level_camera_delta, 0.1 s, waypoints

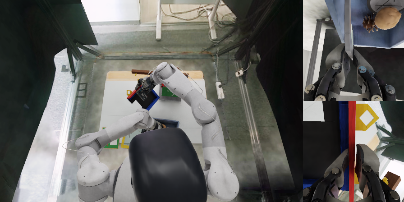R -96 1001 509, -70 72 -5, -62 -57 53, 9. L 74 1144 255, 57 81 -15, 15 8 99, 4. Camera 1239, -1 92 39, 100 1 0

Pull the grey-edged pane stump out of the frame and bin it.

R500500500500500500491 L502506500500501499496
